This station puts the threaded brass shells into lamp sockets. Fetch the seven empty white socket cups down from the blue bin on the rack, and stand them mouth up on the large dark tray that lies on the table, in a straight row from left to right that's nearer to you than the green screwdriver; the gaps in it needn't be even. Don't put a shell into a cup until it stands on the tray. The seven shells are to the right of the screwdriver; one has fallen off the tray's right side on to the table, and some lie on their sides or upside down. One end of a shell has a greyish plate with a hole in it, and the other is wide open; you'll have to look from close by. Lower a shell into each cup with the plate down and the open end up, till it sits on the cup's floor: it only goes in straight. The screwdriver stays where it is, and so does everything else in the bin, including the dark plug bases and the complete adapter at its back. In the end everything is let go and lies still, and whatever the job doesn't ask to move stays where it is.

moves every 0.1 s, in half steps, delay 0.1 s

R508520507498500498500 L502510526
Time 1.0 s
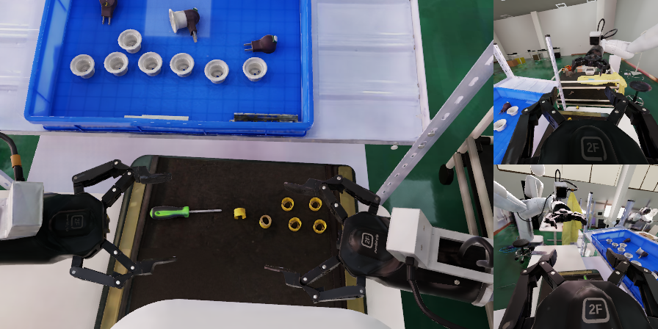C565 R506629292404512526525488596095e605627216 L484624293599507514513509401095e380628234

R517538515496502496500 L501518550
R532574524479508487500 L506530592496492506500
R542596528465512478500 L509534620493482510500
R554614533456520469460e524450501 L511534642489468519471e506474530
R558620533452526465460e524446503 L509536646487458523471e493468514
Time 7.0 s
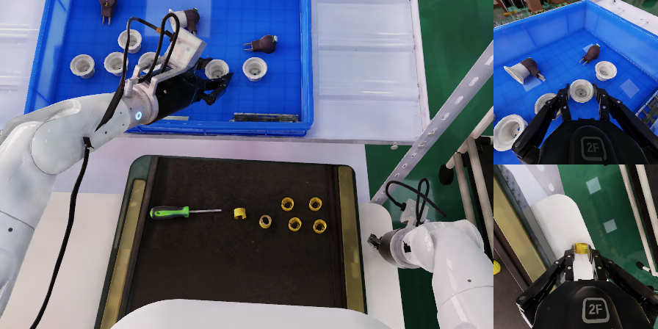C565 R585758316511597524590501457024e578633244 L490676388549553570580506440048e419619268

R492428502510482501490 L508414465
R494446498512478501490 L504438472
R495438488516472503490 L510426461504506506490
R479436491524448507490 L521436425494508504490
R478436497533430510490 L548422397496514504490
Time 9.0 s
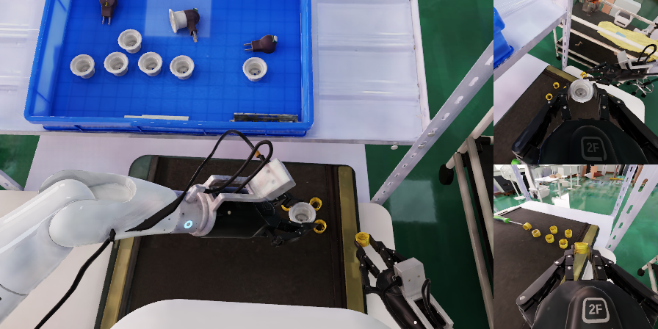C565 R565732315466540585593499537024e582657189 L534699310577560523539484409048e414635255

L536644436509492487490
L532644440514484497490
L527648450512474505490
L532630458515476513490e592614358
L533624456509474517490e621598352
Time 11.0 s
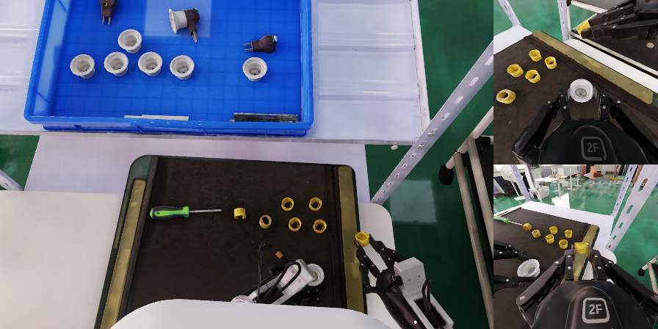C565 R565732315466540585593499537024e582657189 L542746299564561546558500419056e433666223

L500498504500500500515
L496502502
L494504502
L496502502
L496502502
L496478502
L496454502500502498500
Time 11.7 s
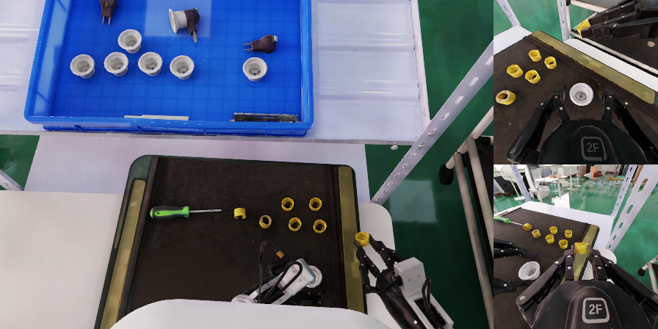C565 R565732315466540585593499537024e582657189 L542743299565561545558499419065e429662229

L496412506499512488500
L491390509495520482500
L474368530491526487500
L465358544487528491500
R476488501 L455348559488522499500
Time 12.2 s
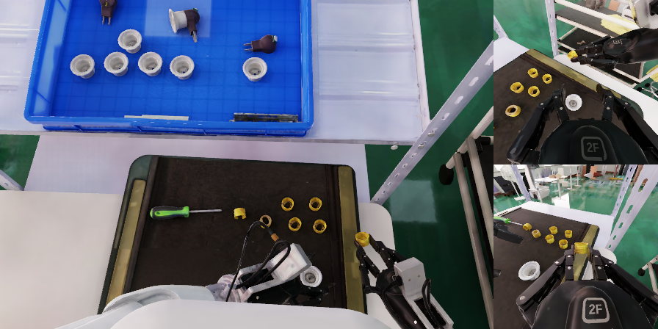C565 R564731315467540585593499537024e580658187 L541719298578557526541485410065e416644247

R454474501 L448334569484516505500e464350606
R410488499 L441322580487510511500e475354588
R382510499 L447330577495502512500
R374540498 L442368570503496514500
R392560501 L438380572507494512500
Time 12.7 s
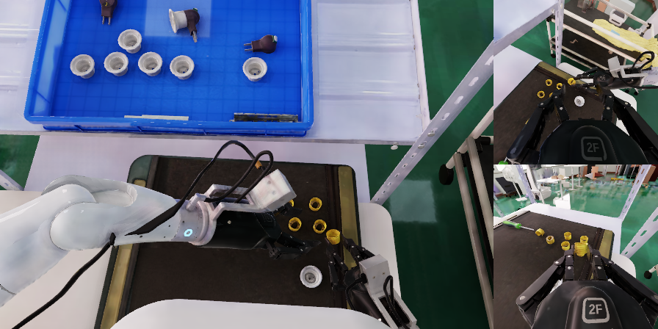C565 R539734316466540585593499538024e572661184 L527684313573566518539481410065e408616264

R434560500 L431388580510488507500
R462544504 L425396587512484505500
R492534504 L417412589514482503500
R498526502 L414420593516480499500
R504524502e498502526 L408436600518476499500
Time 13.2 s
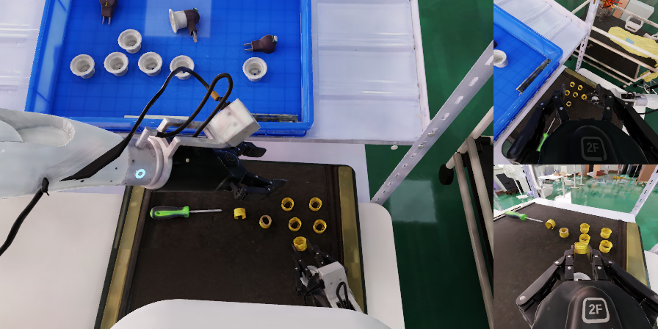C565 R532744316466540585593499537024e561666189 L509662334567565536553491415065e401602264

R504524504e500500528 L406446606518474499500
R502514502500500502520 L409458610520474499500
R502502502500500500520 L409470614522472499500
R502498502500500500516 L411492614520474497500e483530485
R502500500500500498505 L413510610516476497500e495540490
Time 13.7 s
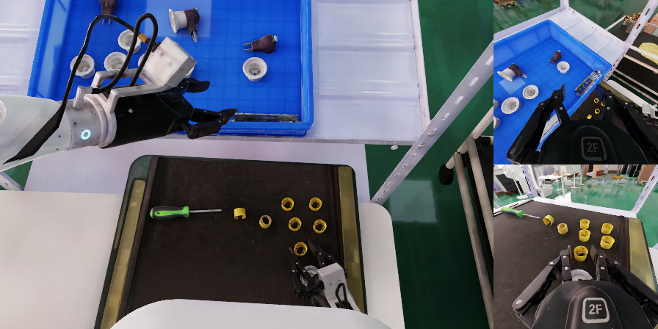C565 R532747316466540585593499537042e565664192 L486653363558555561570505429065e396603261

R502484498494492492500 L417536611510478497500
R504466496489482489500 L429548611508482498500
R508466498486456475500 L452560595504486496500
R510480493482434469500 L469566582502490496500
R520478501486426465500 L487558555500494496500
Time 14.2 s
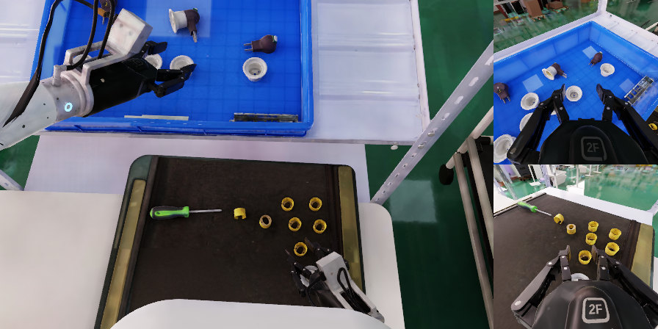C565 R530741315449553568578496562043e580655200 L471662386550550571578510438065e401610263

R516486497484426465500 L498546536498494494500
R506490492476450467500e522408637 L507524516
R504486500482482475500 L508512504
R504494494480486465500 L506502498
R514500493474488466500
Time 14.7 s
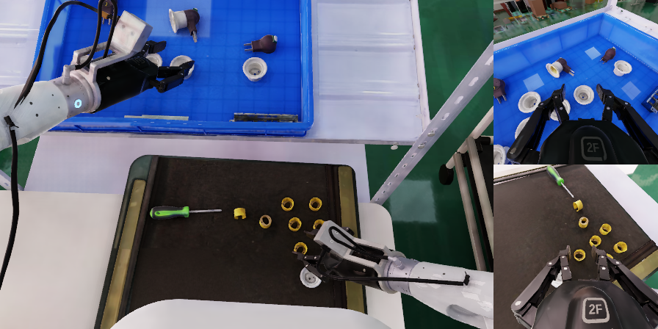C565 R532740312448578535552496586043e591635230 L470668391549549572580507440065e408614266

R505486510478484473500
R502500498485490487500
R498502498494496496500
R502504496
hold
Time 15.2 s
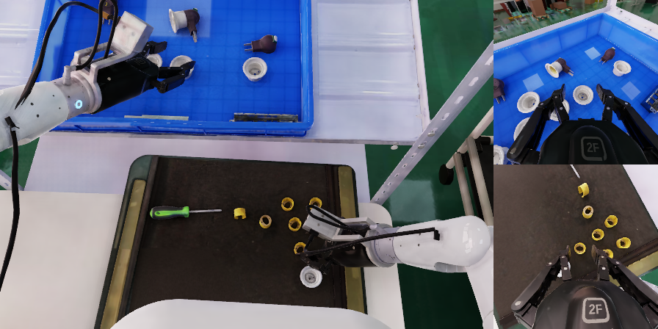C565 R533738313455587523545500589043e586627243 L471668391550549572580507440065e409614266

hold
hold
R496516502 L504520502500504502500
R492534504 L510538503500506502500
R490542503 L518548501498504498500
R490540505 L524544499498506498500
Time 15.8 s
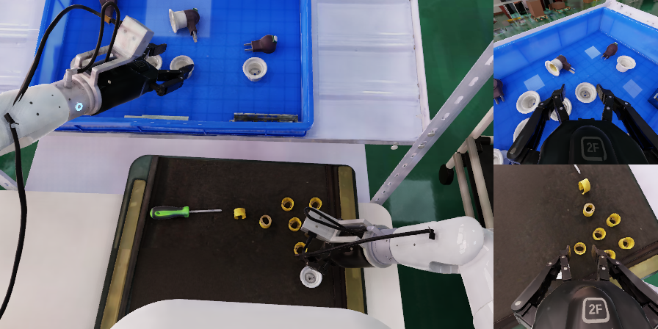C565 R532745314455587523544499590043e583629244 L471675392551549571577510437065e413615267

R494524502502502502469 L516528499498504498467
R496508500500502502469e498508496 L514508497496500496467
R500500500500502500477 L512490501500500498476
R500500502500502500489 L506494502502502500493
R500500500500500500489 L498498502
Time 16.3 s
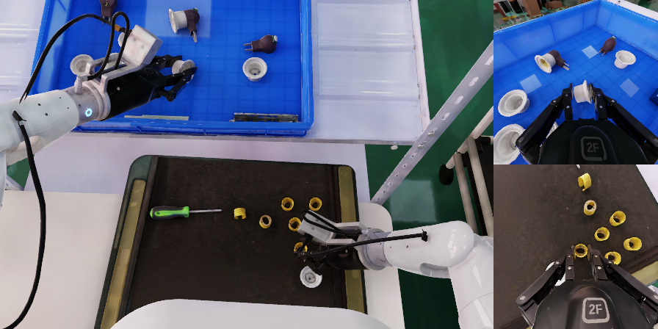C565 R531746314455586524545499589024e580631244 L472677392552549570577509436033e417616268

R504502500500500500489
R498500500 L506496498
L506498498
R504478494500498500490 L498478494
R507456490500494500490 L495456486
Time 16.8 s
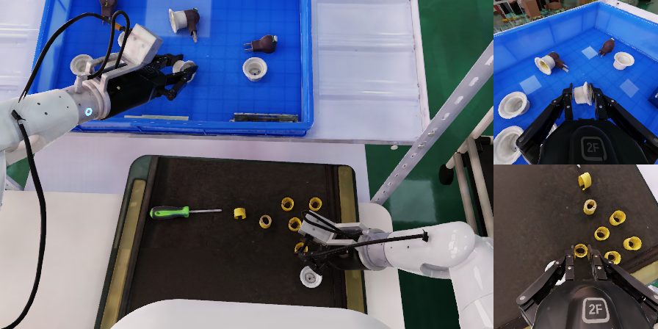C565 R531744313454586523544500590024e584629243 L474674390553550569577507437033e412614267

R538436468502482498490 L508416461502504504500
R557426446500474498490 L516396441502506504500
R572454433500478498490 L535402412502516506500
R570484432500482500490 L544424393500522506500
R553512443498490500490 L555466378496524506500
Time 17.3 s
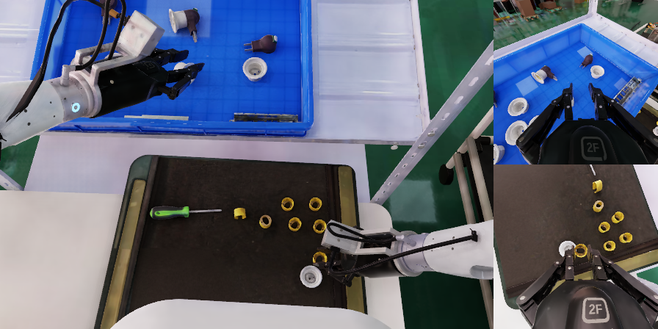C565 R543733301452586515527498596024e593624238 L482656373558551563571506430033e399609262

R534522466 L563490376494526506500
R513514485 L566524374492528504500
R510506495 L569536376490530501500
R504498504 L567562378488530501500
R504498502 L567572384488530499500
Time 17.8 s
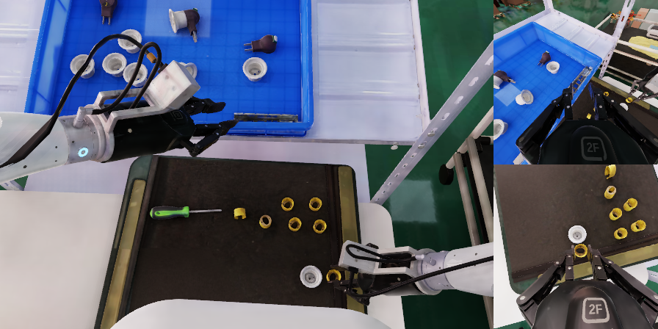C565 R547736296451586514527500596024e596624235 L498661343570557544552504414033e394609258

R504498502 L567584390490530499500
L568594392490526497500
L564606400490522497500
L562610404492518496500
L559616414496512496500
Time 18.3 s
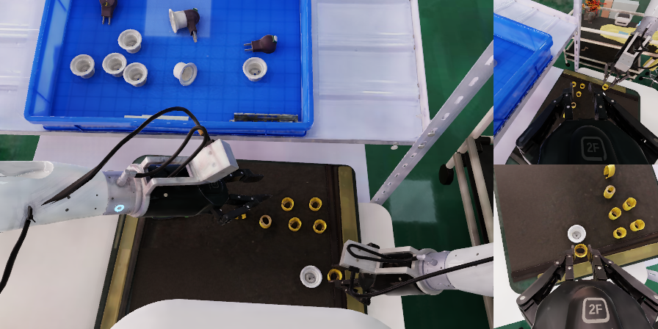C565 R548736296452586514527499596024e596624235 L515686318578557525531499405033e398624255

L555626416498510498500
L549634423498508502500
L546636431
L541638443500502502500e547586457
L537644448
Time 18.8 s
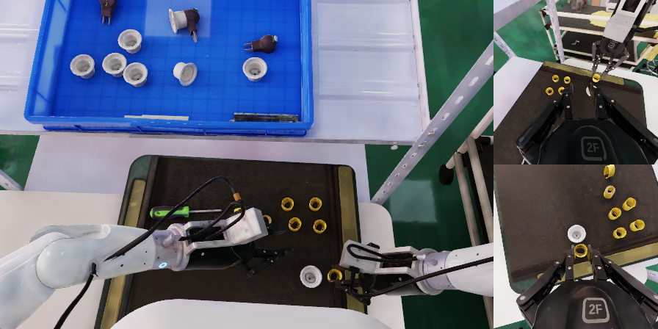C565 R548736296452586514527499596024e596624235 L525719304578559522526503403033e407641248

L532634458
L528622466494496498500
L521588479494496498500
L519560481494498496500
L513524491496498496500
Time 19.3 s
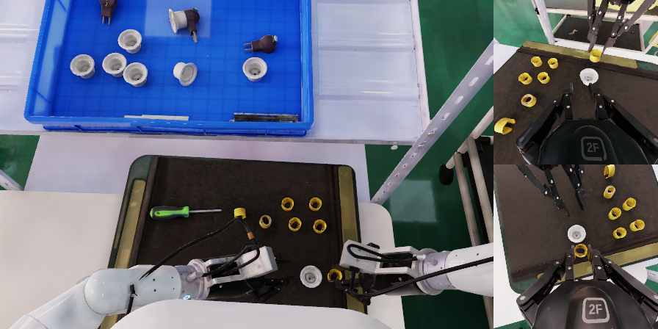C565 R548736296452586514527499596024e596624235 L528742300577559522527502404033e419654241

L509506491
L508496496
L506498498
L504498498
L504498498
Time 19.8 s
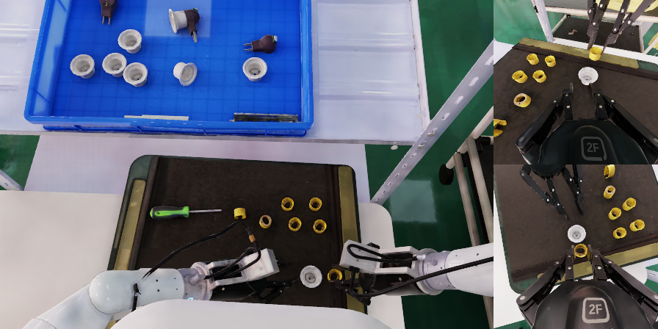C565 R548736296452586514527499596024e596624235 L529743299578559522527501404033e421655240

hold
hold
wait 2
L500472500
L498446502
L491400517
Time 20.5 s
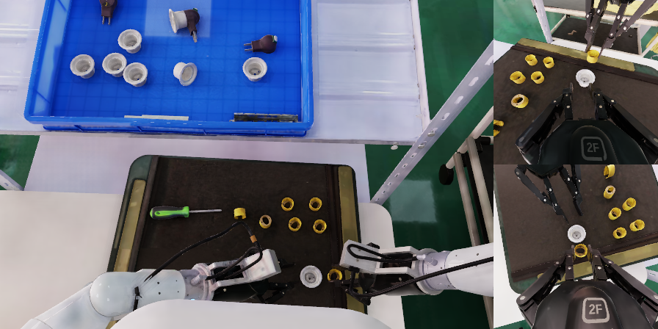C565 R548736296452586514527499596024e596624235 L530736297578559521528497404033e415650243

L482374527
R486492503 L474352540508504500500
R472484504 L467350548506506500500
R456496505 L457356557502504502533
R448512503 L454356563502504500533
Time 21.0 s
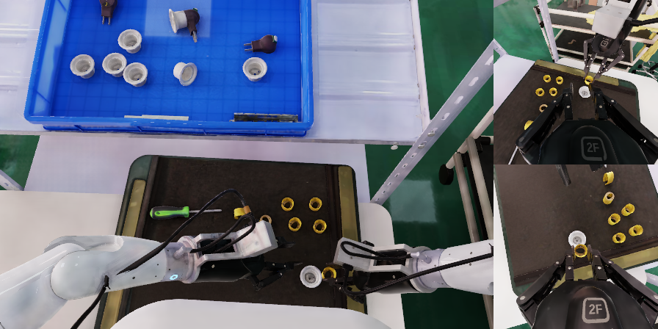C565 R543734298451586515528499596024e596624235 L525706303579558519525497403042e404635252

R454520501 L446358575504500502524
R470524498 L441366582504494502507
R492526496 L435376592500482504500
R498524496 L430386598494470504500
R502522498 L422398605492460506500
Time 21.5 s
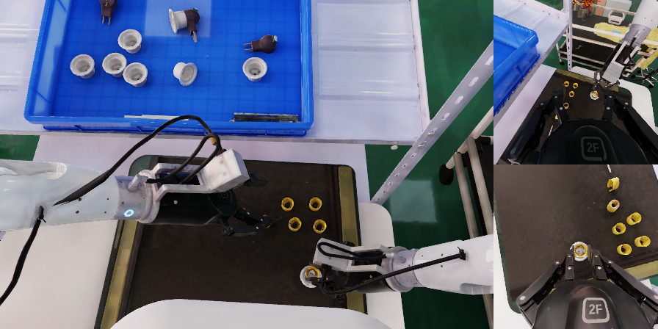C565 R536739298452586515527499596024e593627236 L511675323576560525536494407065e398615259

R498520498 L418408607490452505500
R498520498 L417420615488446503500
R498520500 L415432619488440501500
R498512500500502500515 L415450623490432497500
R498504498500502500515 L419460623492428494500
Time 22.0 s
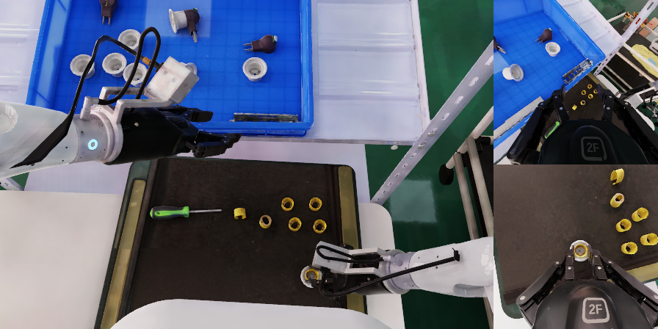C565 R536743298452586515528499596025e591628237 L489659351554566552579481442065e398601263

R500502498500500500513 L427484625497426490500
R504504498 L432500626503424488500e560520530
R499484514498504498500 L448528607505436488500e566548528
R492462531496508496500 L467550586505452488500
R482454571495528490506 L485556553502470492500
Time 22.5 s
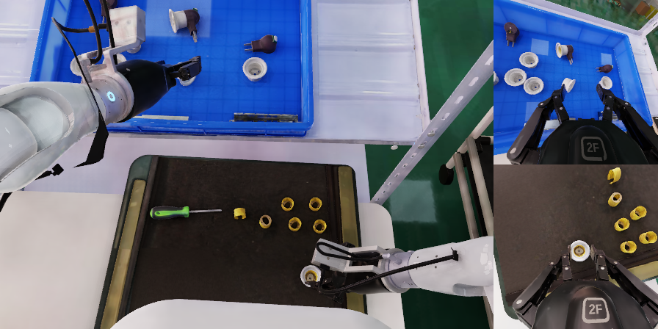C565 R535738303455588516536501593039e589626240 L471662382520560577595469499065e409602268

R485476557496524492506 L499534520500488498500
R481476579495532488505 L505522516500492498500
R488496595491552485500 L499510514500494498500
R471502620497552484500 L500508504e510522497
R479520581499534488500 Le504522496
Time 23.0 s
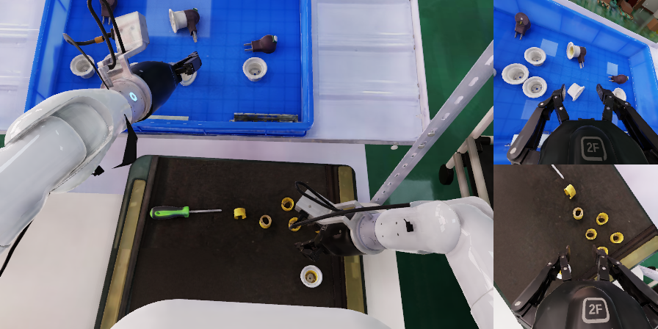C565 R531736323470592525567502574044e581621249 L471665386517560578595468504065e415607270

R491524551500518492500 L500506498
R501518520500508496500 L500506498
R498504506
hold
R506504498
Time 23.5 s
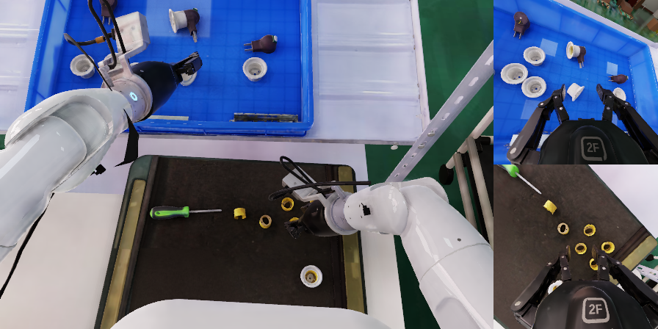C565 R529738329475593527573500568044e571622255 L471666385517560578595468505065e416609270

R506502500
R504502498
R504502500
hold
hold
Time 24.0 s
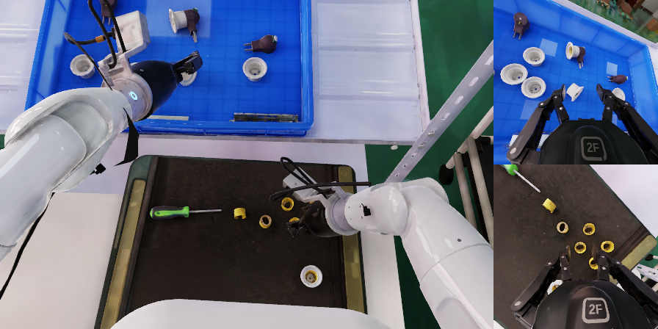C565 R530739329475593527573499568044e571622255 L471666385517560578595468505065e416609270

hold
hold
hold
hold
hold
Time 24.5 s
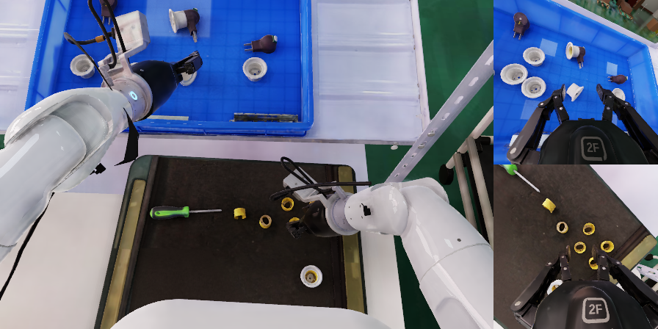C565 R530739329475593528574499568044e571623254 L471666386516560578595468505065e417611269

hold
R500518500502506502500 L498516504502496500500
R498536500504510504500 L498530508504494498500
R500546498504510504500 L504542508506494498500
R502542500504512504500 L504546508504492500500e527558490
R504524502504508502468 L506546506504494502500e533560488
R502508500502500500468 L508546504502494498500
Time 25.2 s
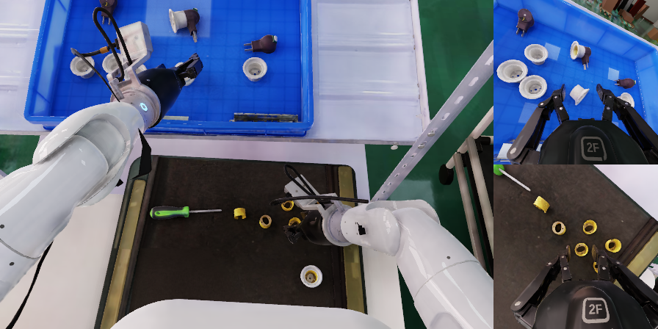C565 R529747329475591532579500561036e571627252 L470673389511556582594467510065e420618268

R504500502502500500476 L506532500500496498467
R502500502500500500489 L504510500500500500467
R502500500500500498489 L504498500502500500476
R502500500500502500489 L502498500502500500486
L502500500500500500486
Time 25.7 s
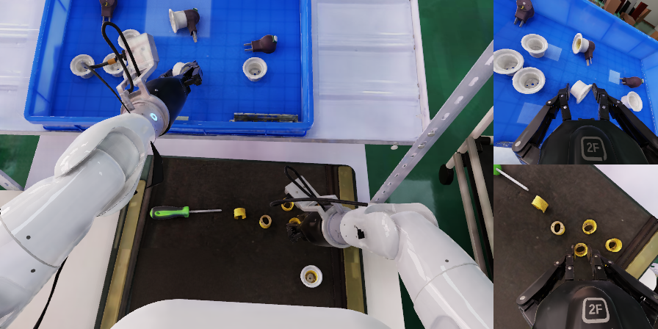C565 R529747329475591533579499562023e572627251 L471677389510556583594467511047e423623267

L502500500500500500486
R504480492500494500490
R505458484498490500490
R522436461500472498490 L500482500
R532424438500456498490 L500464500e504496502
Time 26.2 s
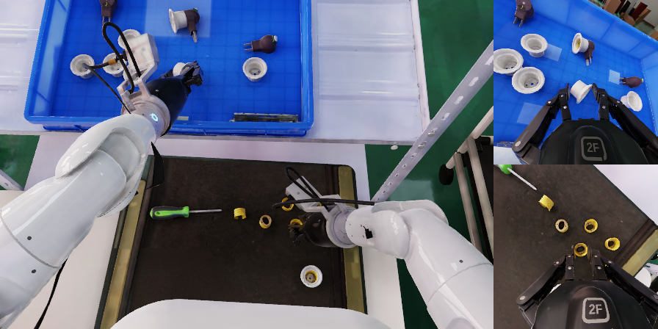C565 R530740325472591530571499570023e579624249 L471677388510556582594467511047e423622268

R549440411498450500490 L500452504e504492504
R548456399500448502490 L500458502
R548486395498466502490 L502454494504500498490
R544504405498484502490 L499442488508500498490
R532516432498492500490 L492428464496502492490
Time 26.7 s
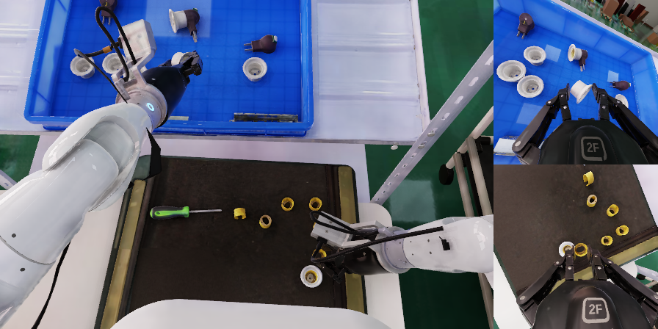C565 R543732300463591517541500591023e595618239 L472664385512555583593465510047e418618267

R522520459 L488416443483504483490
R505512484 L486418435480512461490e415460485
R504506494 L484440429477522445490e387492457
L469482418476516433490
L464502410476506427490
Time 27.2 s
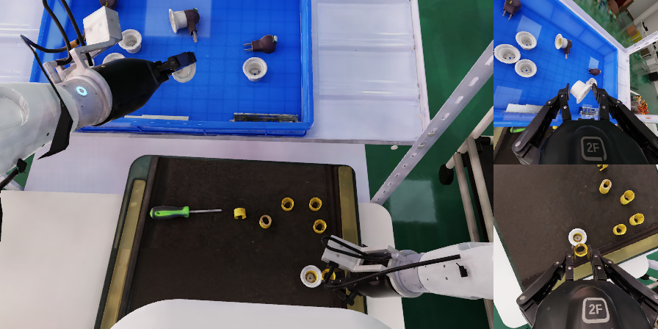C565 R544734296463591516540500592023e599619234 L474650365550556567571430506047e401617259

L465540392462496432490
L465562382448488435490
L473580379437480452490
L473596381428478466490
L483598389431480482490
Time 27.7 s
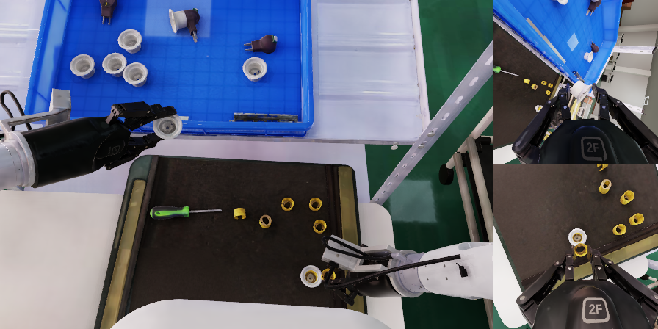C565 R544734296463591517540500592023e599619234 L470663339567555549532418548047e386625245

L484602399431478490490
L488610405438480500490
L487612415442486502490
L493566452468494502490
L501518486490494503490e452388501
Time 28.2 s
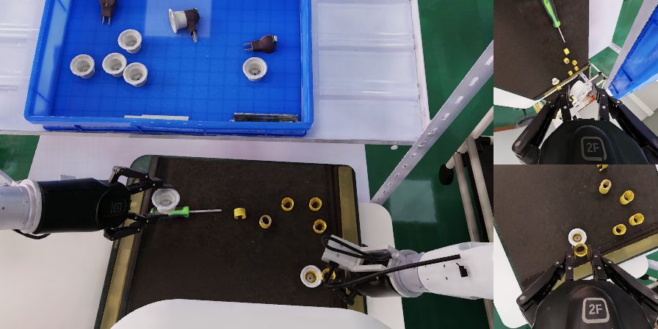C565 R544734296463591517540500592023e599619234 L467688317564573526520452586047e384623243

L503542476486488499490e442374496
L479594455470478498490e455412491
L461638448462472494490e481472491
L461654450462476494490
L478646461474486496490
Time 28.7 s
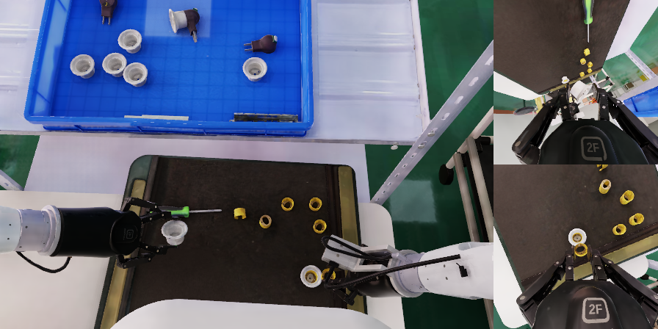C565 R544734296463591517540500592023e599619234 L466712307565574517508471595047e382618244

L500640460482494495490
L504632464488496497490
L506620470494498498490
L507586482
L507562486
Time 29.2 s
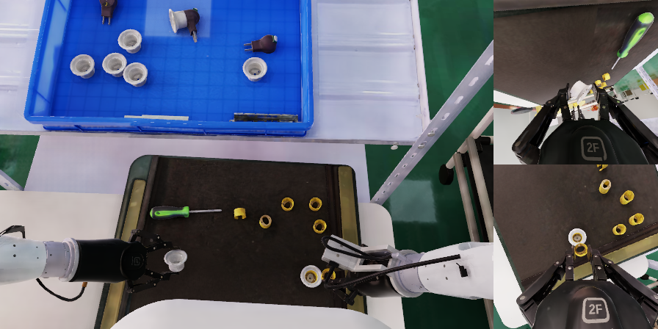C565 R544734296463591517540500592023e599619234 L466739302565574514507476597047e390631244

L508528494
L506510496
hold
hold
hold
